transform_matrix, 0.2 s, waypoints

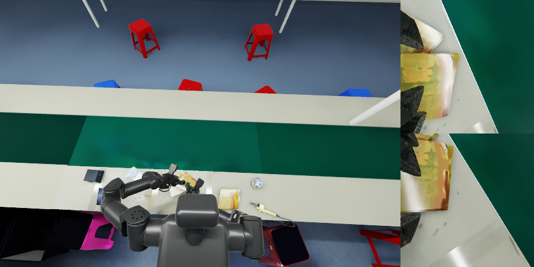R 280 49 43, 44 3 -90, -46 -85 -25, 59. L 326 145 48, 25 -38 -89, -44 -86 25, 58. Camera 70 -18 1469, 43 2 -90, 4 -100 0
right matrix: 0.769 -0.463 0.441 0.280 -0.526 -0.850 0.025 0.049 0.363 -0.251 -0.897 0.043; gripper: 0.059
left matrix: 0.862 -0.444 0.246 0.326 -0.334 -0.861 -0.384 0.145 0.382 0.249 -0.890 0.048; gripper: 0.058

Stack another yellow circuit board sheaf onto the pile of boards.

right matrix: 0.769 -0.462 0.441 0.280 -0.525 -0.851 0.025 0.049 0.364 -0.250 -0.897 0.043
left matrix: 0.861 -0.443 0.250 0.329 -0.333 -0.862 -0.382 0.145 0.385 0.246 -0.890 0.048; gripper: 0.059
